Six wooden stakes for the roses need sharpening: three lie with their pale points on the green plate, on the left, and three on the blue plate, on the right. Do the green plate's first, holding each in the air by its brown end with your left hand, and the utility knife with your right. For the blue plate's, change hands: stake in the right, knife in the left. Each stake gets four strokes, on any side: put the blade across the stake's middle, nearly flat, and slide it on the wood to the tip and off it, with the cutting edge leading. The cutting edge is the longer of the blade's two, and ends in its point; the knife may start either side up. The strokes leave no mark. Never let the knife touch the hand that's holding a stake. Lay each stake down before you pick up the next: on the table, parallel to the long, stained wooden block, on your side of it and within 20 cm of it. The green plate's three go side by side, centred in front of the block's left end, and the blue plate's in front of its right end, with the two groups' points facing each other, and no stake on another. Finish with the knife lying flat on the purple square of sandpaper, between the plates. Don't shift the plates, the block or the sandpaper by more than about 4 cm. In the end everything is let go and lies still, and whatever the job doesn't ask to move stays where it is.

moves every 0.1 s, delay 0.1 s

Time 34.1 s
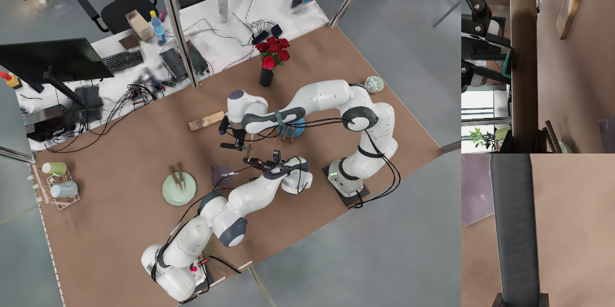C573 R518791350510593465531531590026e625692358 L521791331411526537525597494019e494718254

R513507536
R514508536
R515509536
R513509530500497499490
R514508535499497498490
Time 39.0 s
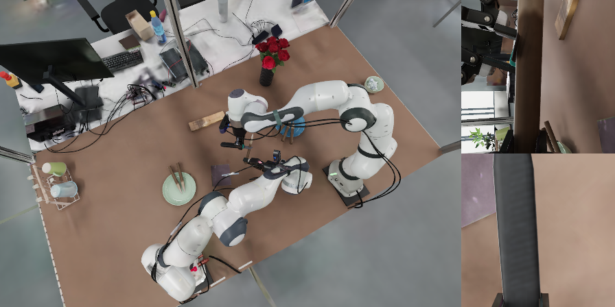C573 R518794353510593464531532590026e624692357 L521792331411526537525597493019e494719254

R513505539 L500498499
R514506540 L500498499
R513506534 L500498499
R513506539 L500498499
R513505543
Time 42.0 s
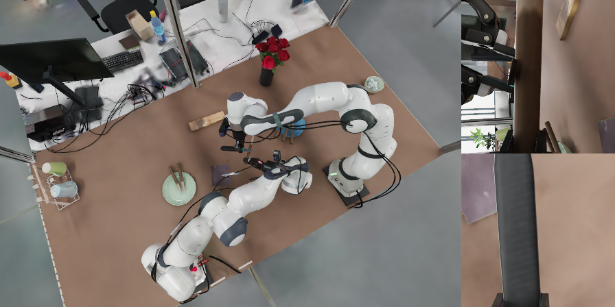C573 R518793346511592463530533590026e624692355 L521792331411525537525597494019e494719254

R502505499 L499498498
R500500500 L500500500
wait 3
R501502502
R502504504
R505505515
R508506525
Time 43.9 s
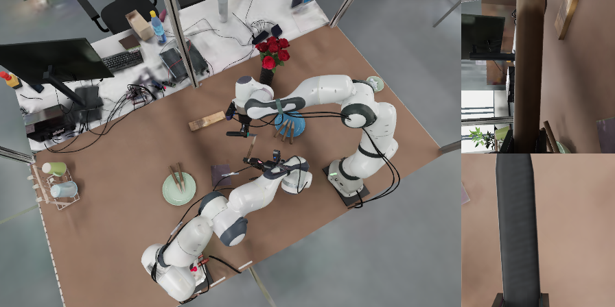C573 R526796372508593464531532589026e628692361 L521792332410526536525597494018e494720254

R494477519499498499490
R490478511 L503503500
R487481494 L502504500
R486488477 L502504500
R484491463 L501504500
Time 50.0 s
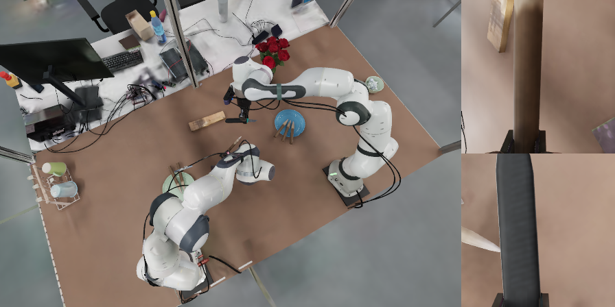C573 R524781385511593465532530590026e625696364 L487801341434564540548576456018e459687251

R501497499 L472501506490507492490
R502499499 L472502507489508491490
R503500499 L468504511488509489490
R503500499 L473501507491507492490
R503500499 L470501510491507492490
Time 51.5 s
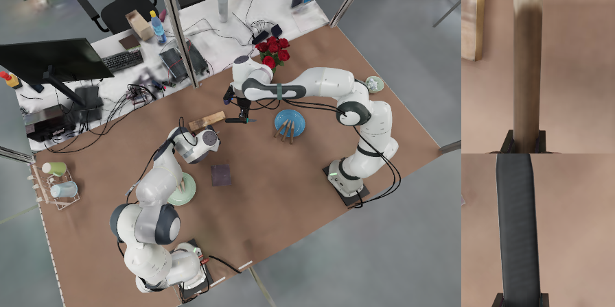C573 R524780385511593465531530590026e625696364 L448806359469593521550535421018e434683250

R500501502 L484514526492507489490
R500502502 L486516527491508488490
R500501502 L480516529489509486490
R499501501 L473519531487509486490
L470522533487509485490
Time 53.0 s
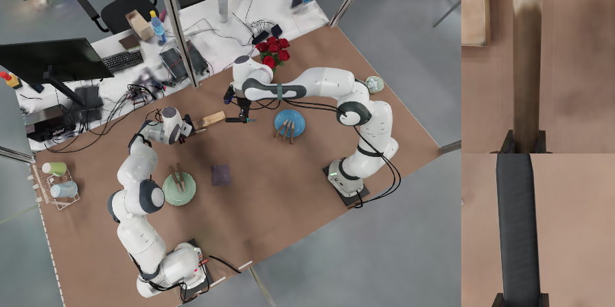C573 R524780386511593466532529590026e626696364 L424827375496600498541500409018e414709269

L503512506
L503513507
L503513508
L503513508
L502512508
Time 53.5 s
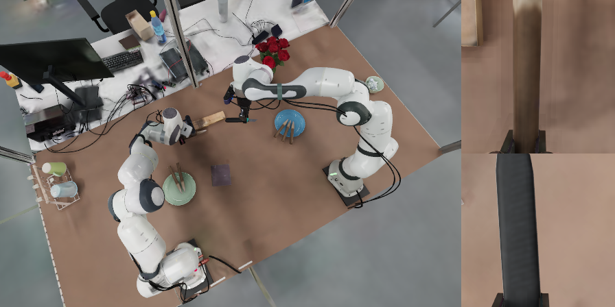C573 R524780386511593466532529590026e626696364 L424830375496600497540499408018e413710269

L502512508
L502512509
L501510509
L501508509
L501506508
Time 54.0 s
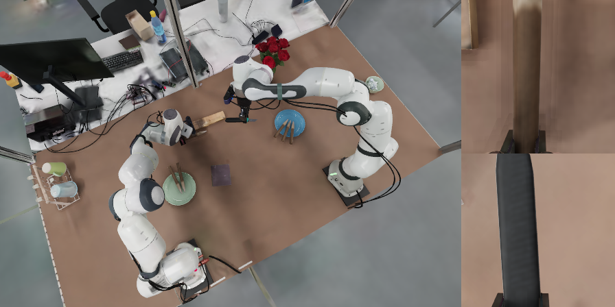C573 R524780386511593466532529590026e626696364 L425832375497600497540499408018e413712270

L501505508
L501504507
L501503505
L501502503
hold
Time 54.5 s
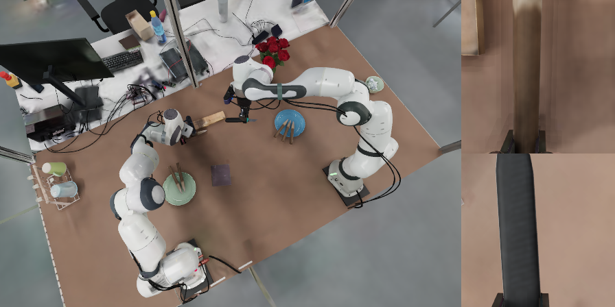C573 R524780386511593466532530590026e626696364 L425834377497600498539500408018e413714271

hold
L499498499
L499498499
L499499498
L499499498
L499499498
L499499498
L499499498
L499499498
L499499498
L500499498
L500499498
L500499498
L500499498
L500499498
L500499498
L500499498
L500499496500500499490
L500499495501500498490
L500499494501500497490
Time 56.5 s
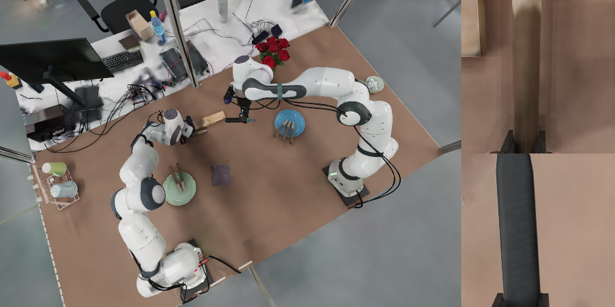C573 R524780385511593465531530590026e626696364 L425834377497600498539500408018e413714271

L501498494501500497490
L503497495501500497515
L505496497501500497515
L506496498500500497515
L507496498500500498508
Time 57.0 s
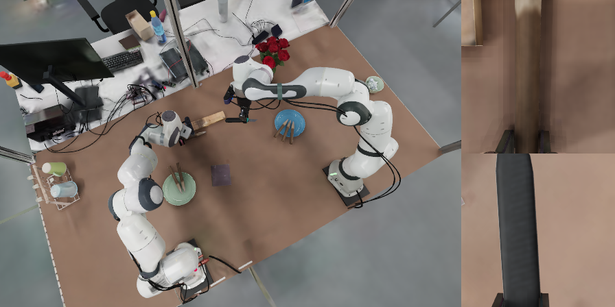C573 R524780385511593465531530590026e626696364 L423835376498600500539501408028e411714270

L506496498
L505497498
L503498498
L502499499
hold
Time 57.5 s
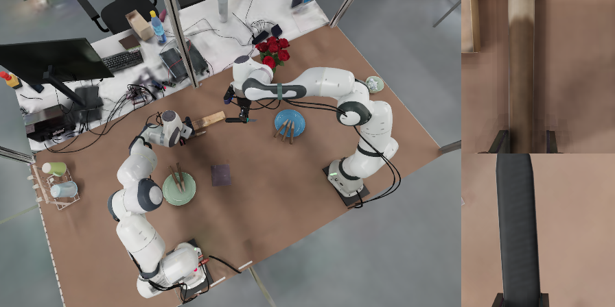C573 R524780385511593465531530590026e626696364 L425834376499600500539500408032e411713270

hold
hold
L500484500
L500467500
L499457498500507500509
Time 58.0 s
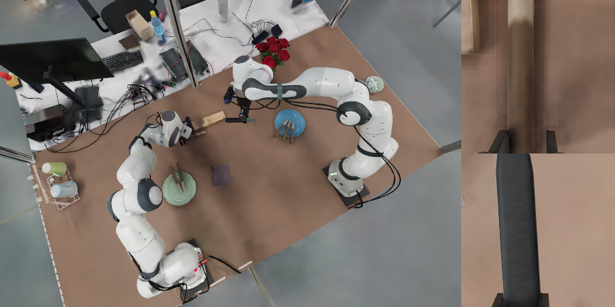C573 R524780385511593465531530590026e626696364 L425832376500600500539500408032e411712269

L497454494500514502509
L496459489500520503508
L497466485499524503500
L497473481499525503500
L496476479499526503500
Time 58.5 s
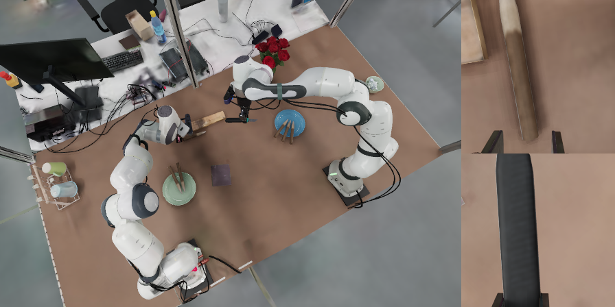C573 R524780385511593465531530590026e626696364 L426817375500600502519502402041e410704264

L495479476500527503500
L493481474500527504500
L492483471501527504500
L492485471502527504500
L492487471502527504500
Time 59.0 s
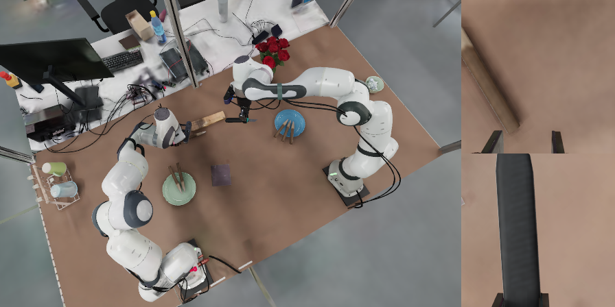C573 R524780385511593465531530590026e626696364 L426810366500600501484501401041e408696256

L492489471503527505500
L492490472503527505500
L492491472503527505500
L491491473504528505500
L490491473504528505500
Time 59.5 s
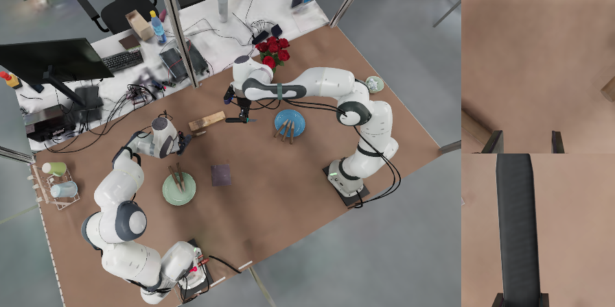C573 R524780385511593465531530590026e626696364 L425808353500600503447502415041e407688245

L490491474504528506500
L490490474504527506500e511478472
L490490475504527506500
L491490476504527506500
L492491477504527505500
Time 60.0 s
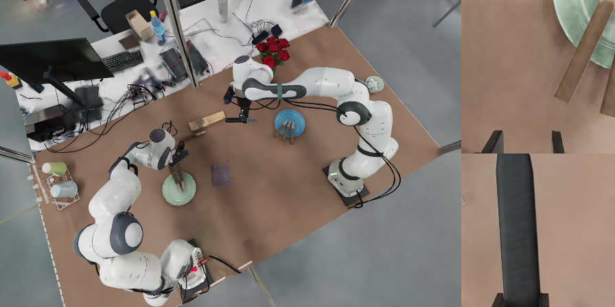C573 R524780385511593465531530590026e626696364 L424808342499600505423503437041e407682237

L493492478504527504500
L493494482504527504500
L494496487504525504500
L495495495504518503500
L495496502504511503500
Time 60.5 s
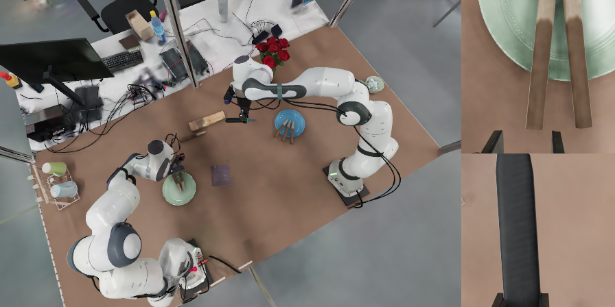C573 R524780385511593465531530590026e626696364 L423810331500600507406502467041e408678230

L495496508504505503500
L495496512504503503500e494503501
L494497514505502504500e492504502
L494499515505501503500
L496501515505499501500
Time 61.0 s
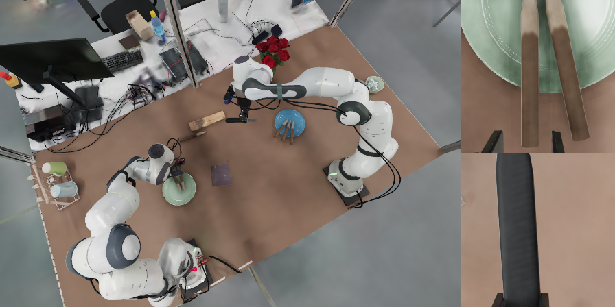C573 R524780385511593465531530590026e626696364 L423812328498600507403500475041e408678228

L498500516504498500500
L498499517504498500500
L499497519504498499500
L500496520504498499500
L500496520504498499500
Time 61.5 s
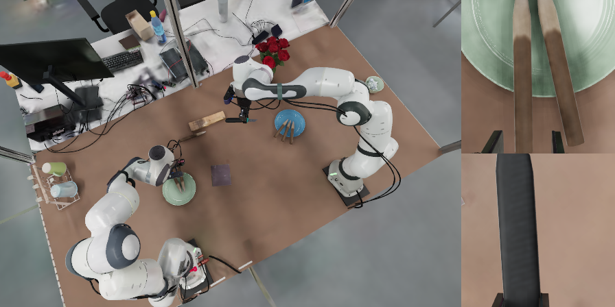C573 R524780385511593465531530590026e626696364 L422813327497600507403499476041e407678228

L500496520504498499500
L501496518504498499500
L501497515503499499500
L501498510
L500499504
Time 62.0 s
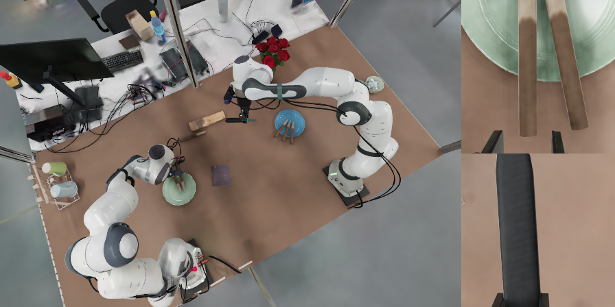C573 R524780385511593465531530590026e626696364 L422812331497599511403500474041e405680229

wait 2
L499499498
L499499498
L499499498
L499499498
L499499498
L499499498
L499499498
L499499498
L499499498
L499499498
L499499498
L499499498
L499499498
L499499498
L499499498
hold
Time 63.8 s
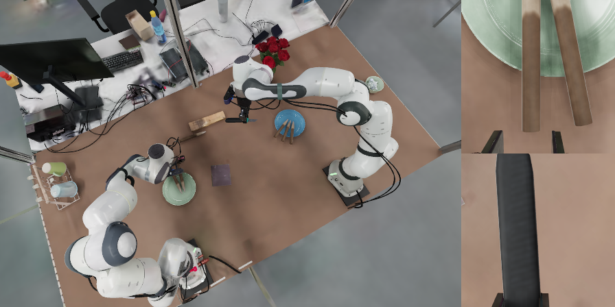C573 R524780385511593465531530590026e626696364 L422812332498599511403501474041e404680230

hold
hold
hold
hold
hold
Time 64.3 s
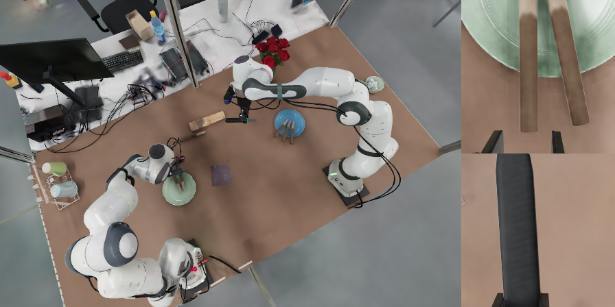C573 R524780385511593465531530590026e626696364 L422812331497599511403500474041e406680230

hold
L502513500
L503523500
L504527500
L507530503
L508529504500501496500
L508528505500501495500
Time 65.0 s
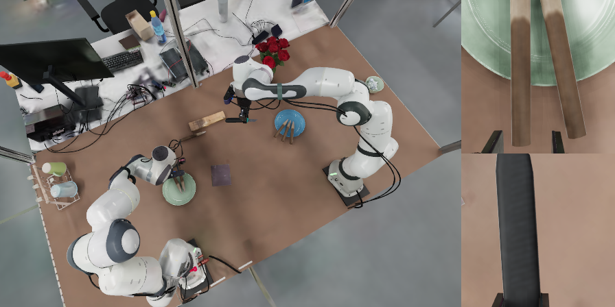C573 R524780385511593465531530590026e626696364 L421817330493599510404496473041e406680232

L508527506500501494500
L508524507501501494500
L508523508501501495500
L508522508501500495500
L508521508500500495500
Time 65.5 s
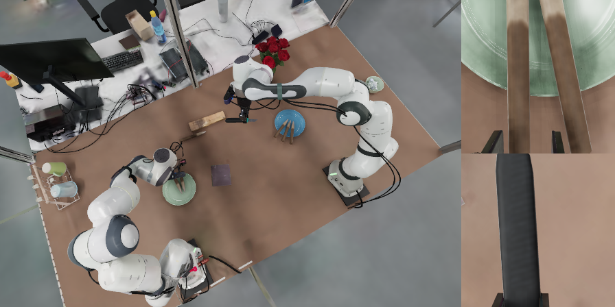C573 R524780385511593465531530590026e626696364 L421822329493599510404496474041e404683235

L508521508500501495500
L507519509500501495500
L507517509501501495500
L507516508501501495500
L507514508500501495500
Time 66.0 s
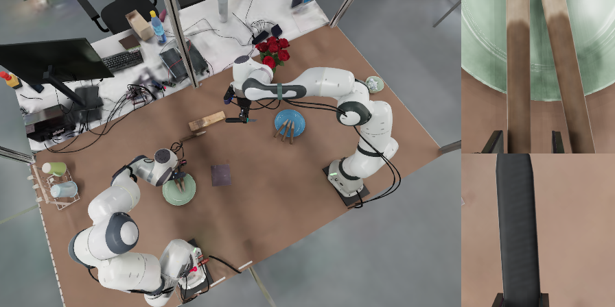C573 R524780385511593465531530590026e626696364 L421824330494599511404497474041e403684237

L507514507500500496500
L507513507500500496500
L507513506500500496500
L507511504500501496500
L506508502500500497500
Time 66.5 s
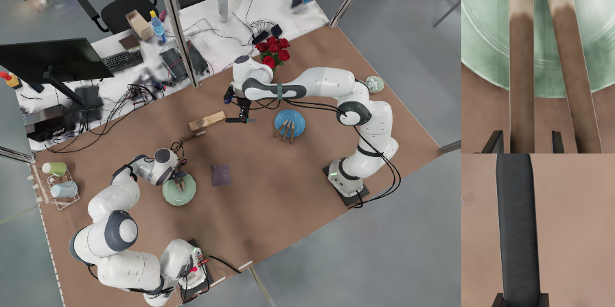C573 R524780385511593465531530590026e626696364 L422827331496599511403499474041e401686238

L503504500
hold
L499497499
L498496499
L498496499
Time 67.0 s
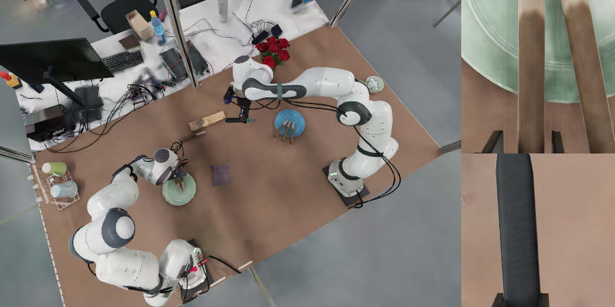C573 R524780385511593465531530590026e626696364 L423829332499599511404501474041e399688239

L498496498
L499496498
L499496498
L499496498
L498496498
L499497498
L499498497
L500499497
L501500496
L501501497
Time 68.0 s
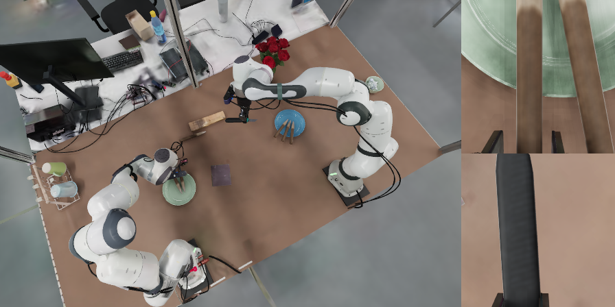C573 R524780385511593465531530590026e626696364 L423827332497599511403500474041e400687239

L500501498
hold
hold
hold
L500500500499500499460
L500500500499500499460
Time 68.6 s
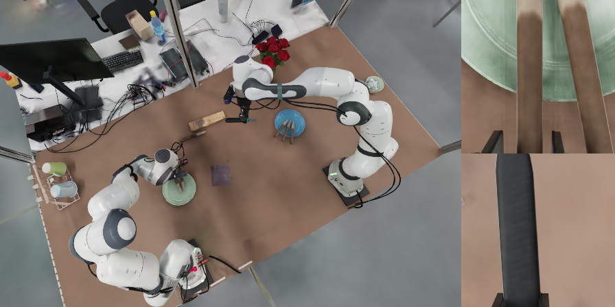C573 R524780385511593465531530590026e626696364 L423828331497599511403500474041e400687239

L500500500499500499460
L500500500499500499475
L500500500499500499482
L500500500500500499482
L501500501500501499482
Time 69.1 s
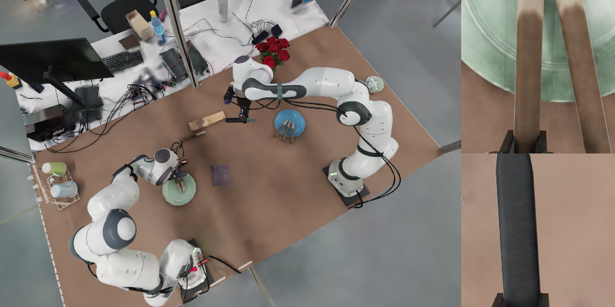C573 R524780385511593465531530590026e626696364 L423828331497599511404500474019e400687239

L501501501
hold
hold
hold
L501484501
L501467501
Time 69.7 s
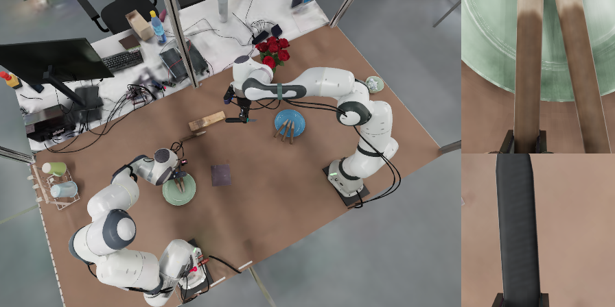C573 R524780385511593465531530590026e626696364 L423827331498599511403500474019e400687238

L503459500499492500490
L502457497499483502490
L507462495498477504490
L513467493497473505490
L520474492497471505490
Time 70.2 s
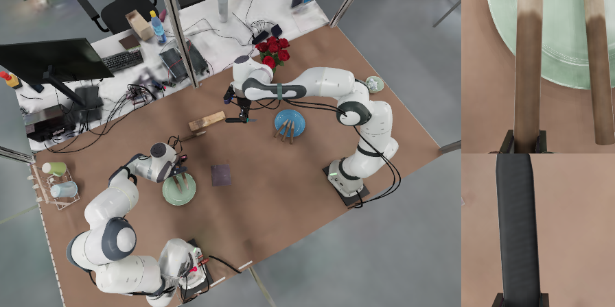C573 R524780385511593465531530590026e626696364 L427815332502600508408505461019e404682233

L523478492498470504490
L525483493498470504490
L525486494498469504490
L526488495498469503490
L527489497499469503490
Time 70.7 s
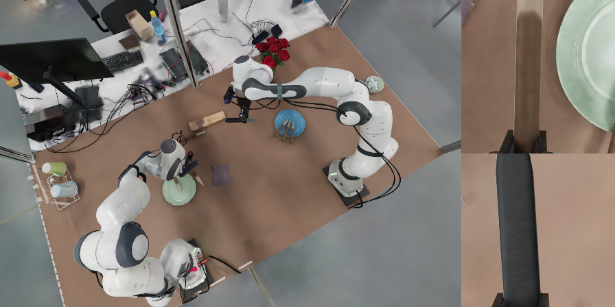C573 R524780385511593465531530590026e626696364 L439808330500600503427502431019e414677232

L528490499499469503490
L528491499500469503490
L528492501500469502490
L527492502500469502490
L525493502500469502490
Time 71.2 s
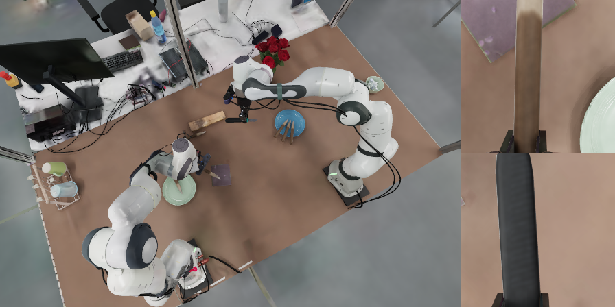C573 R524780385511593465531530590026e626696364 L453807328502600500457501410019e421675233

L525493503500469502490
L526492504501469502490
L526492505501469502490
L527492505506470502490
L527492506510471502490
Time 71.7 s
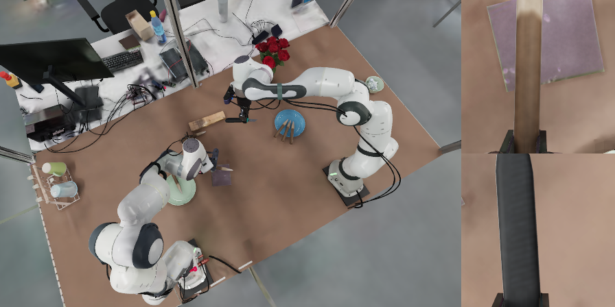C573 R524780385511593465531530590026e626696364 L468806326505600498495499400019e426675234

L527492506514472503490
L525493503516472504490
L524493502520474506490
L523493503523477509490
L524492503524479510490
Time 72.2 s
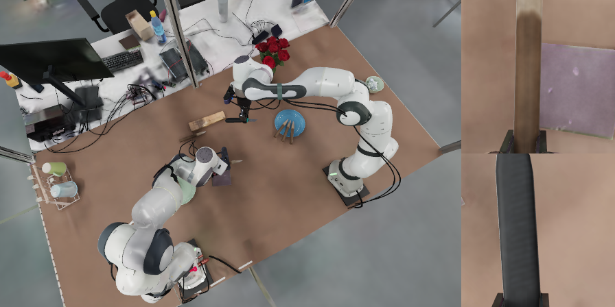C573 R524780385511593465531530590026e626696364 L480806326503599513524512404019e434673232

L527490503525480509490
L529489504525480509490
L530489505525480509490
L530488506524480510490
L534487509523481511490
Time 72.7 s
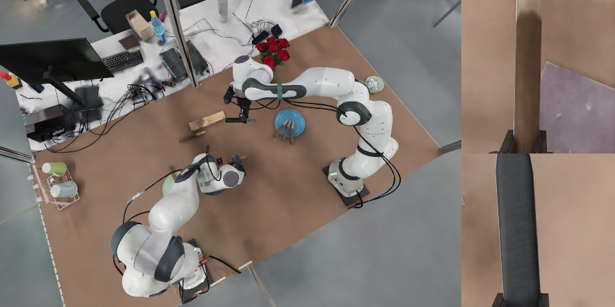C573 R524780385511593465531530590026e626696364 L491806323480590539544544421019e444673232

L537488511522482510490
L540494512521482509490
L541500513519482509490
L542505514517482509490
L542507516516482510490
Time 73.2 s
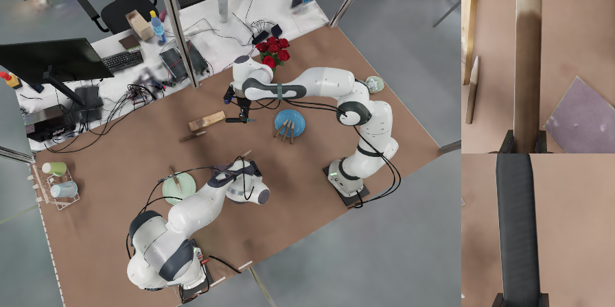C573 R524780385511593465531530590026e626696364 L501798322457573553548568445019e452676236

L542508517515482511490
L540507519515481513490
L538505520516481514490
L534502522515481515490
L530500522515481516490
